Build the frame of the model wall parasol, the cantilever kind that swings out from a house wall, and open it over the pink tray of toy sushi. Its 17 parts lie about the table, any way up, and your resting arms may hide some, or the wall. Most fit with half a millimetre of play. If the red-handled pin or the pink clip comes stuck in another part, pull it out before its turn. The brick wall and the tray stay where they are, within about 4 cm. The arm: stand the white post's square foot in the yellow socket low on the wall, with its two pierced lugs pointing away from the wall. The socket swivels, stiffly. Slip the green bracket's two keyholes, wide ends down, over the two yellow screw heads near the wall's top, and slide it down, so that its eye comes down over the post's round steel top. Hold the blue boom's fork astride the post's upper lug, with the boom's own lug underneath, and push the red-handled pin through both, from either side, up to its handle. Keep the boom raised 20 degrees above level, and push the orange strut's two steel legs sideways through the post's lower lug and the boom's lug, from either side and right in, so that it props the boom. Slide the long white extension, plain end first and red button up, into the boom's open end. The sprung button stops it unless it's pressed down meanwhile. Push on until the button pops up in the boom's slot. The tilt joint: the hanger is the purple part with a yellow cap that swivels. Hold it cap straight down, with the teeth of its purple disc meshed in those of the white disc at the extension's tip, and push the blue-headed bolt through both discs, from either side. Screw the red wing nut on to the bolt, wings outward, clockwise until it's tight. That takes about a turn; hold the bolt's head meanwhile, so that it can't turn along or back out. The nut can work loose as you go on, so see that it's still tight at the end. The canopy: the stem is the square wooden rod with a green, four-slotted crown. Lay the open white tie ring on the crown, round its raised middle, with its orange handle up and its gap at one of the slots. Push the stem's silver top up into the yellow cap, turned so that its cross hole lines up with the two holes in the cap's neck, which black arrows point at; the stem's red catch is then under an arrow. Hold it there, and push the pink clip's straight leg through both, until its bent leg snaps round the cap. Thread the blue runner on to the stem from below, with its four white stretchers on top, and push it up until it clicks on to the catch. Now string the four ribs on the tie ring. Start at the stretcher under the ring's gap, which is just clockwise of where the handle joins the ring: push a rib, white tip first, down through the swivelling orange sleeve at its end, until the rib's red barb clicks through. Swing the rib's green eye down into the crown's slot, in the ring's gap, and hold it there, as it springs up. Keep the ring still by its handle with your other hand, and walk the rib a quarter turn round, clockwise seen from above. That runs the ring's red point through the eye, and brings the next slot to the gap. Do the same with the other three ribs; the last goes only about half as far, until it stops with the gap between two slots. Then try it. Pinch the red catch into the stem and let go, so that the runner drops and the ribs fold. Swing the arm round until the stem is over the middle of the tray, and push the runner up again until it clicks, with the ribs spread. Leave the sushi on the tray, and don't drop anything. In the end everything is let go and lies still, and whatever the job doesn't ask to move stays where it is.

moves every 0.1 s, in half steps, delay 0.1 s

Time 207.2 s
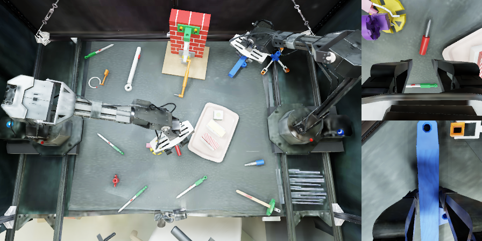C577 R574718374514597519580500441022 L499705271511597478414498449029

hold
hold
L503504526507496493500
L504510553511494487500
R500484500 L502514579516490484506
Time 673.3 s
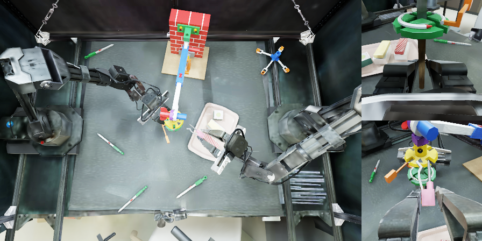C577 R518665280421529554556500583015 L499697292571529436567500574009

L499484492
L497492490
L500496496
L502500500502498498491
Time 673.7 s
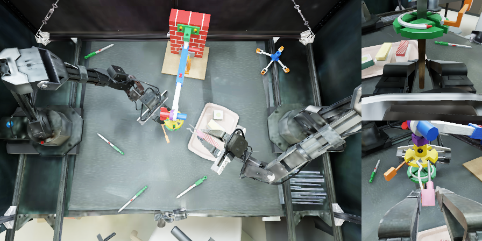C577 R518665280421529554556500583015 L499696292572528436566500575009

L502502500
hold
hold
hold
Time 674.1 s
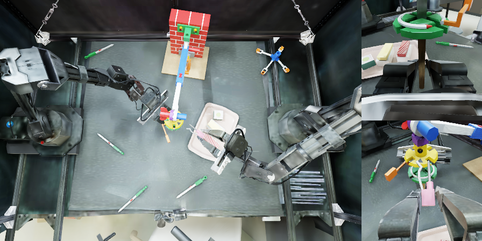C577 R518665280421529554556500583015 L499696292573528437566499575009

hold
hold
L498502496
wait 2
L501494494
L501490490500502498491
L501486488
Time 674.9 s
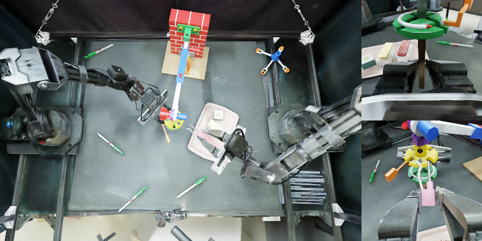C577 R518665280421529554556500583015 L499696292573528437566499575009

L501484490500504498491
L503480492
L502480496
L500480496
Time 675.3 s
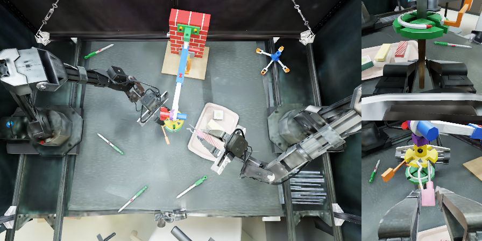C577 R518665280421529554556500583015 L499695291572528436567499575009

L496484496500500500491
L496484496
L496484496
L498484498
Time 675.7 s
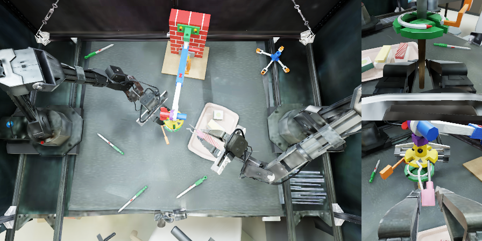C577 R518665280421529554556500583015 L498694291572528436566499575009

L500482496500500498491
L502480496
L502480498498498496491
L504480496
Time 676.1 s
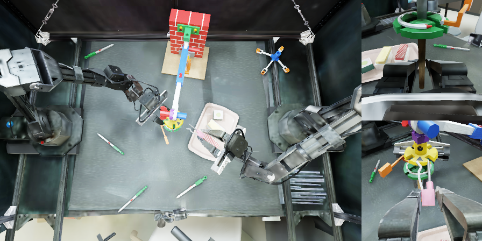C577 R518665280421529554556500583015 L498692291572528437566499575009

L502480496
L502480496498498496491
L504478496
L502482496
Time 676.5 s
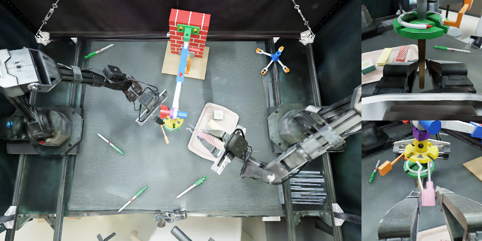C577 R518665280421529554556500583015 L499691291573527437565499576009

L502486496
L502486496
L502486496
L501486494
L502486496
L502488496
L502488496
L503488494
L503488494
L500488496
L500488496
L502488496
L502488496
L502486496
L502488496
L502488496
L503488494
L502488496
L502488496
L500488498
L500490498
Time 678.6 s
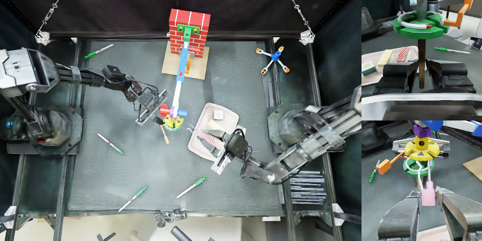C577 R518665280421529554556500583015 L499690290573527438565499576009

L500492498
L502492498
L500500500
L500500500
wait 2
L500502498
L502506502
L502514504500500502491
L502520504
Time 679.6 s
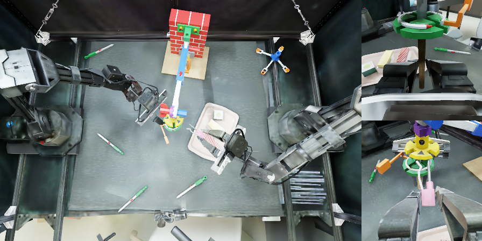C577 R518665280421529554556500583015 L499690290573526437565498576009

L501524508
L503524508
L503518508
L505516511
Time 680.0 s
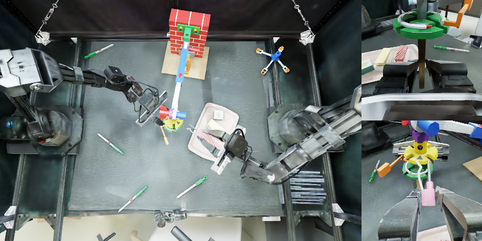C577 R518665280421529554556500583015 L499693290573527437566499575009

L505520513500500502491
L505520511
L503516510
L503512512
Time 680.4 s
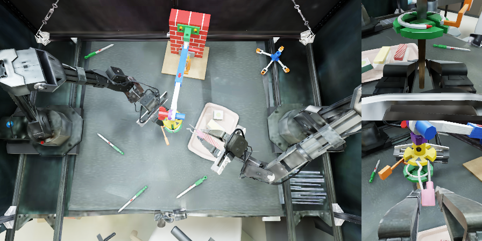C577 R518665280421529554556500583015 L499694290572527436566499575009

L501514510
L501516512
L503512512
L501510512
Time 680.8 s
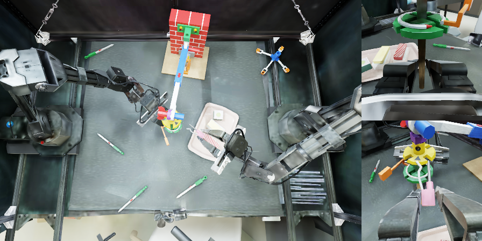C577 R518665280421529554556500583015 L499695290572527436567499574010

L501510512
L503508512
L502510514
L503508512
L503510512
L503508512
L501510512
L501510512
L503508512
L503508512
L502510514
L503508512
L503510512
L503508512
L503510512
L501510512
L502508514
L503510512
L501510514
L503510512
L503508512
L503510512
L503510512
L500510516
L498510520
L495510526
L495508528
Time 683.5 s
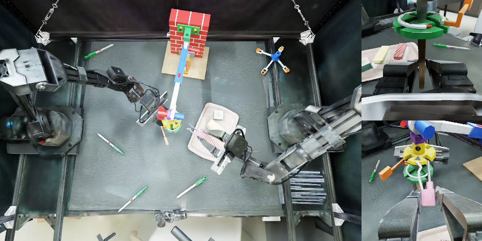C577 R518665280421529554556500583015 L498695291572527436567499574010

L495508524
L498508516
L501508512
L501510514
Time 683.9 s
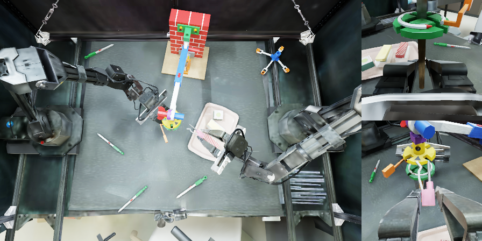C577 R518665280421529554556500583015 L498695292572527436567499574010

L501510512
L501510512
L499512512
L501508512
L501510512
L501508512
L501508512
L501510514
L499510512
L501508512
L499512512
L501510512
L501510512
L501508512
L501508514
L501512512
L501510512
L499510512
L501510514
L501508512
L501508514
L499508514
L500500516
L501496514
L501494514
L502490514
L502488514
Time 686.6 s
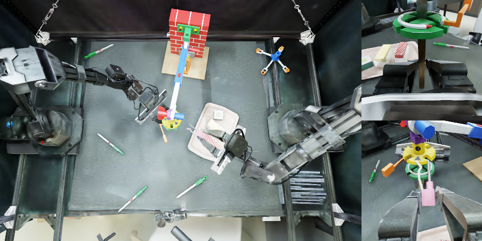C577 R518665280421529554556500583015 L497694292571527435567500574009

L504490515
L502496514
L504498517
L502500514
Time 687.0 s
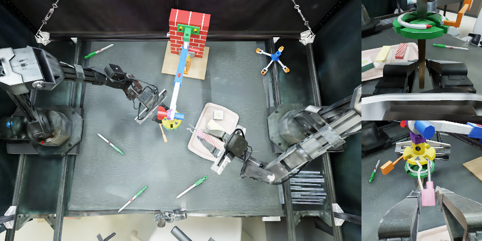C577 R518665280421529554556500583015 L497693292571527435567500574009

L504500515
L502500514
L504498515
L502500514
L504500517
L502500514
L504500517
L502500514
L504500517
L504500517
L502500514
L502500514
L504500517
L502500516
L502500516
L502500514
L502500516
L502500514
L502500514
L502500514
L502500516
L504494515
L504490517
L504488517
L504484515
L504484515
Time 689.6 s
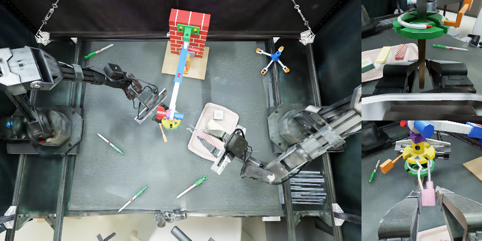C577 R518665280421529554556500583015 L497692292571527435567500574009

L506484517
L506482517
L504484517
L504482515
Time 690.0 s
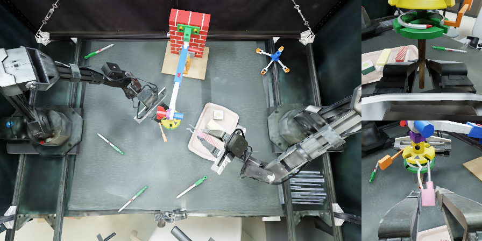C577 R518665280421529554556500583015 L497689292571527435567500574009

L506482517
L506488515
L506494515
L506496517
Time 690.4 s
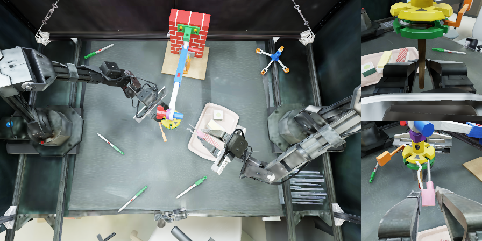C577 R518665280421529554556500583015 L497688292571527435567500574009

L504496515
L504496517
L504498517
L504498515
L504498515
L506496517
L506496515
L504498517
L504500517
L506496515
L504498517
L506496515
L504498517
L504498517
L506496517
L504498517
L506498515
L506496515
L504498517
L504498515
L504498517
L504498517
L506496517
L506494519
L504492517
L504492517
L504494517
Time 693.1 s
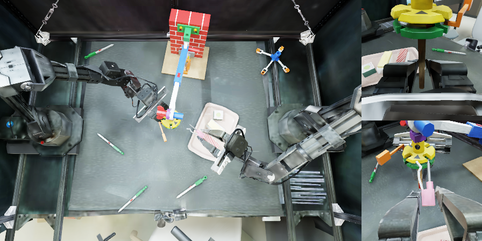C577 R518665280421529554556500583015 L497687292571527435567500574009

L504496517
L506496517
L506496519
L504496517
L506498517
L504498517
L504496515
L506496517
L504498517
L504498517
L506498517
L506496517
L504496517
L504498515
L506498517
L504498515
L506498517
L506498517
L504498517
L504498517
L506498517
L506498517
L504496515
L504498517
L504500517504480500491
L502500520506462501491
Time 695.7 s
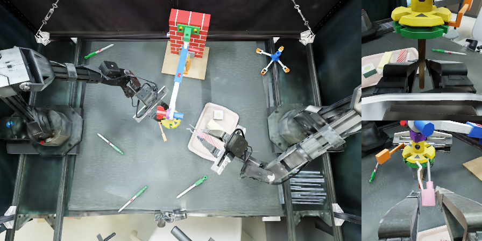C577 R518665280421529554556500583015 L498686292573527437565499576010

L500502518504452502491
L498502518500452502491
L499502514500452502491
L496504516498452502491
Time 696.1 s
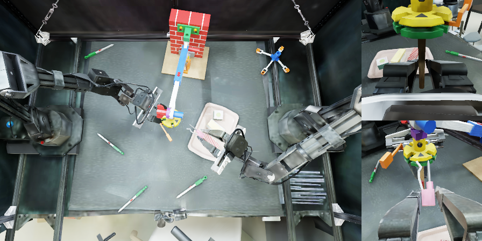C577 R518665280421529554556500583015 L498686293587528459543497590009

L497504514498452502491
L497506514498452502491
L497508512498452502491
L497508512498454502491
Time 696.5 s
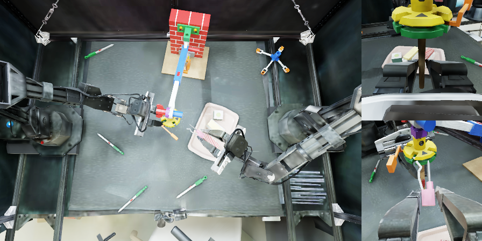C577 R518665280421529554556500583015 L497686294595527485517497599009

L499504510496468502491
L501500510496484500491
L501500510498494500491
L501500510
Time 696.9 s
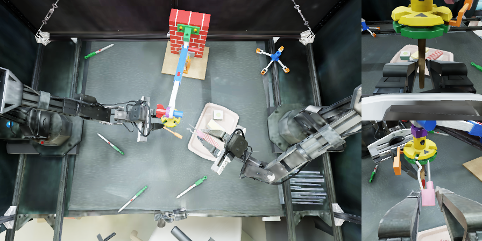C577 R518665280421529554556500583015 L498685294596526496504499600009

L501502510
L499504510
L501504510
L501504510
L501504510
L501504510
L501504508
L499504508
L501504510
L501504508
L499504508
L501506510
L501504508
L501504508
L501504508
L501504510
L501504510
L501504510
L501502510
L501504508
L501504510
L499504508
L501504510
R503506510499502492490 L501504510
R508514521500504482490 L501504510
R513520532499504474490 L501504510
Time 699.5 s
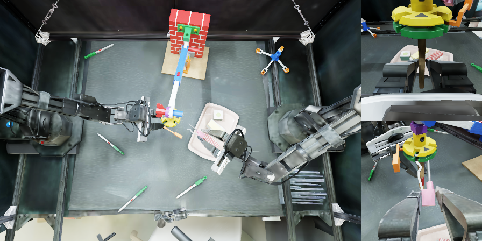C577 R518667281423533554556496583015 L498685294596526496504499600009

R514522538495504467490 L501504510
R516524536492502463490 L501504510
R519524532490500461490 L501504508
R518520522486494462490 L501502506
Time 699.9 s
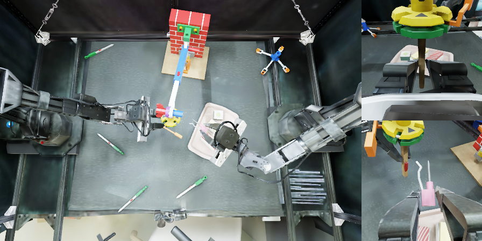C577 R522673288434551555554482582015 L498685294596526496505498600009

R518518518482492464490 L501502506
R513510507477486467490 L501504506
R510504501475482471490 L501504506
R501492494474476481490 L501502506
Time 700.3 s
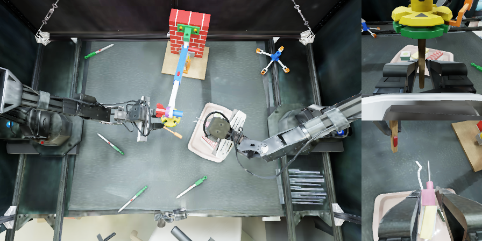C577 R526677290445571544542477588015 L498685294596526496505498600009

R495484489473474487490 L501504508
R486470484474472495490 L499504506
R480458484474470503490 L501502506
R471444487477470512490 L499504506
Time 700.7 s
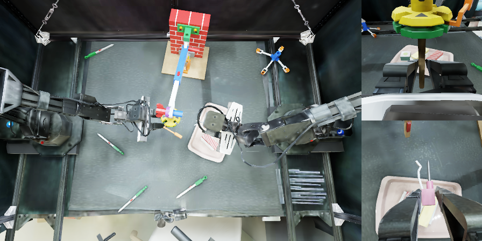C577 R526675289446581524522486596015 L498685294596526496505498600009

R463432490478472520490 L501504506
R456426495481476524490 L499504506
R451424503485480527490 L501502506
R455442505490488521490 L501504506
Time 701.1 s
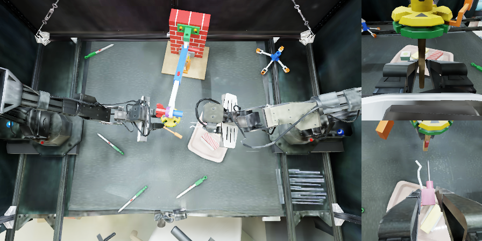C577 R520667289437577507506496600015 L498685294596526496505498600009

R463460504492496515490 L499504506
R470474501495500512490 L501502506
R474484501495502508490 L501504506
R474484503497502506490 L501504506
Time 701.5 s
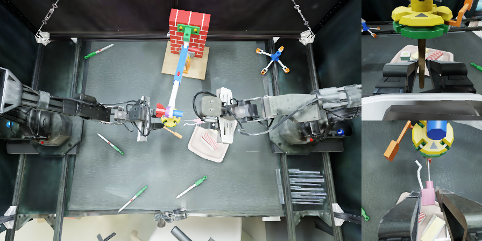C577 R516663289433574504504499600015 L498685294596526496505498600009

R473484505497500506490 L501504506
R473486505497500506490 L501504506
R479488504497500506490 L501502506
R486486501497502506490 L499504506
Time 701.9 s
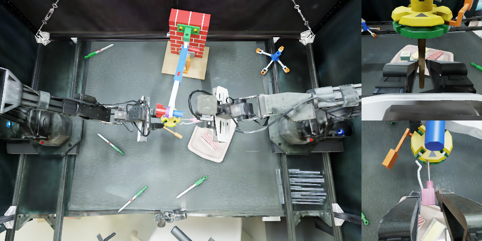C577 R513663290433574504504499600015 L498685294596526496505498600009

R488486499497500506490 L501500506
R488488499 L501500506
R490486499497500506490 L499500506
R490486501497502506490 L499502506
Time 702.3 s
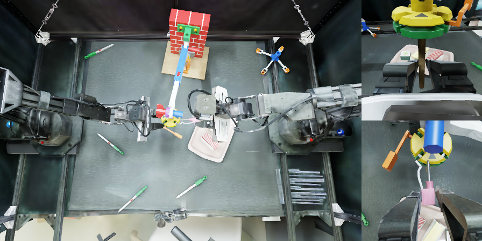C577 R513663290433574503504499600015 L498685294596526496505498600009

R490486501 L501500506
R490486499 L499500506
R490486499 L499502506
R490486499497500506490 L501500506
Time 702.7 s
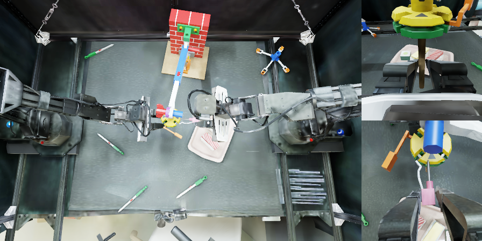C577 R513663290433574504504499600015 L498685294596526496505498600009

R490486499497500506490 L501500506
R490486499497500506490 L499502506
R490484499497502506490 L501500506
R490486501 L501500506
R490486499 L499500506
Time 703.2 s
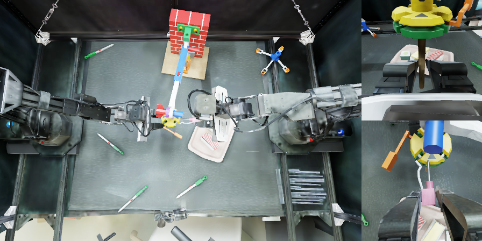C577 R513663290433574504504499600015 L498685294596526496505498600009

R490486499 L499502506
R490486499 L501500506
R490486497 L499500506
R490486499 L499500506
R490486497 L501500506
R490486497 L501498506
R490486497497500506490 L499500506
R490488497 L499502506
R490486497 L501500506
R490486497 L501500506
R490492499497502506490 L501500508500496500491
R492500501497504506490 L504498515
R492502503497504506490 L504498515500496500491
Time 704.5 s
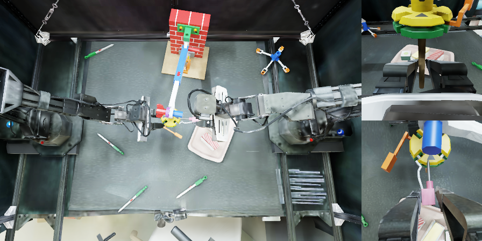C577 R513663291432573505506499600015 L498685295596526497504497600009

R492502503497504508490 L504498515
R492504503497504508490 L502500514
R490496501497502508490 L503498512
R488488501497500508490 L503498512
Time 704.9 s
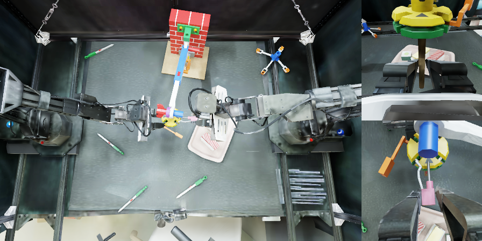C577 R512663291430571506507499600015 L498685295596527497504497600009

R488486501497500508490 L501500512
R486480501497502508490 L501500512
R488480501497502508490 L501498512
R484482500497500506490 L503498512
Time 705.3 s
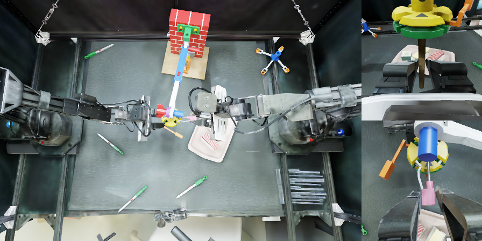C577 R511662291429570506507499600015 L498685295596527497504497600009

R482484500 L503498512
R484484500497500506490 L501498512
R488486499 L501500512
R494492501 L503498512
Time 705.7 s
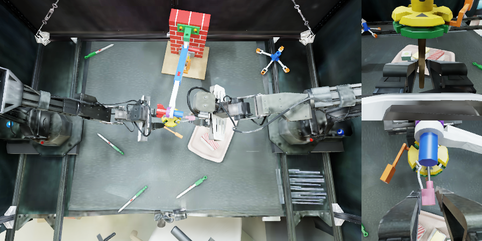C577 R510662291429570505507500600015 L498685295596527497504497600009

R500496504500502502490 L501500512
R500494500 L501500514
R500496500 L503498512
R498494500 L503498510
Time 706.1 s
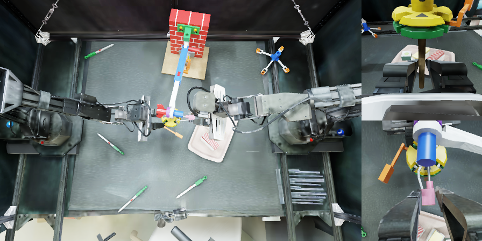C577 R510662292429570506507498600015 L498685295596527497504497600009

R498494498 L503498512
R498494498 L503498512
R498494498 L501498512
R498494498 L503498512
R498494498 L501498512
R498496498 L501500512
R498494498 L503498510
R498496498 L501500512
R498494498 L501498512
R498494498 L501498512
R498494498 L501500510
R498492498 L501500512
R498492498 L503496512
R498494498 L503498510
R498494498 L503498510
R498494498 L501498510
R498492498 L503498512
R496494498 L501498512
R496494498 L501498512
R498492498 L501498512
R498494498 L501500512
R498494498 L503498510
R498492498 L503498510
R494492497 L501498510
R492492497 L501500510
R488490497 L501498510
R486492497 L501500512
R484490498 L501500512
R482488498 L501498510
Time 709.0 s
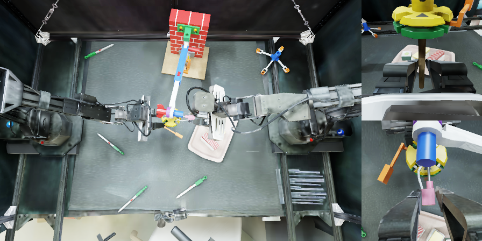C577 R510663292429570506508499600015 L498685295596527497504497600009

R480488496 L503496510
R480488498 L503498510
R478488500 L501500510
R476486497 L501500510
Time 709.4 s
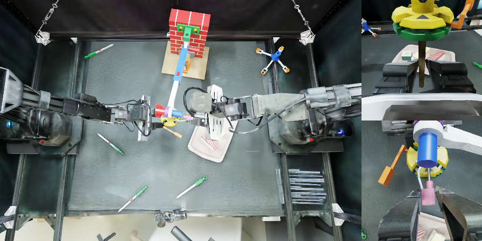C577 R508663292430571506508499600015 L498685295596527497504497600010

R476486499 L501498510
R474488499 L501498510
R500500500500500500490 L501498510
R500500500 L503496508
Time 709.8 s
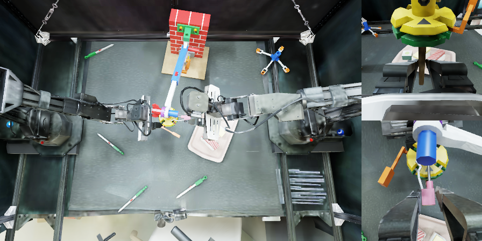C577 R507663292430571506508499600015 L498686295596527497504497600009

L501498508
R498496500 L503496508
R498496500 L503496508
R502492498 L503496508
R506486499500500504490 L503496508
R508484501 L503496508
